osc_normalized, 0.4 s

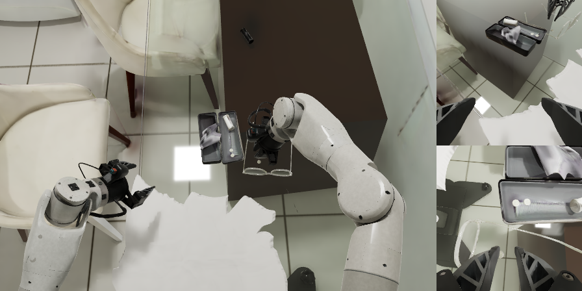R 539 -97 54, -3 35 -94, 100 7 0, 21. L 448 242 115, 45 -54 -71, -77 -64 0, 82. Camera 72 13 1181, 40 1 -92, -3 -100 -2

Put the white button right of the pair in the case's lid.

[-0.027, -0.111, -0.040, 0.000, -0.012, 0.256, 0.46, 0.000, 0.000, 0.000, 0.000, 0.000, 0.000, -1.00]
